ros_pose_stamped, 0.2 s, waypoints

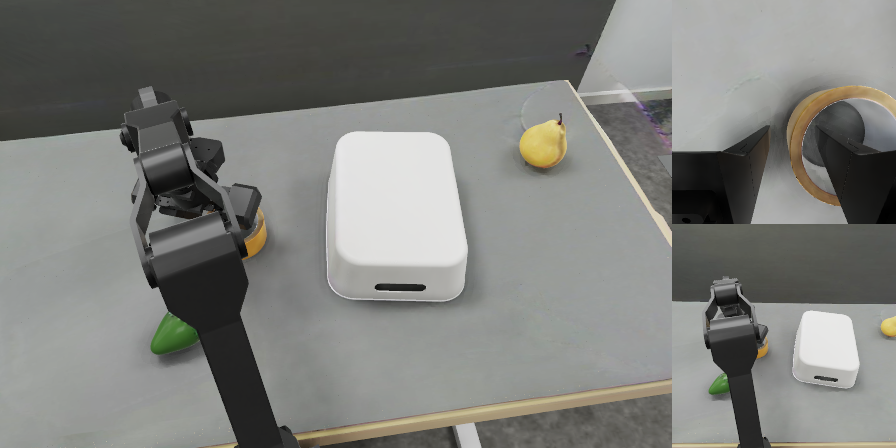R 450 -79 28, 15 -19 -97, -70 -72 3, 41. Camera -116 0 709, 53 -29 -79, -49 -87 -1
pose: {position: {x: 0.4498, y: -0.0789, z: 0.0276}, orientation: {x: 0.920, y: -0.371, z: 0.106, w: 0.060}}
gripper: {position: 0.0408}

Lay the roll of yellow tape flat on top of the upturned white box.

pose: {position: {x: 0.4495, y: -0.0789, z: 0.0158}, orientation: {x: 0.920, y: -0.372, z: 0.108, w: 0.060}}
gripper: {position: 0.0418}
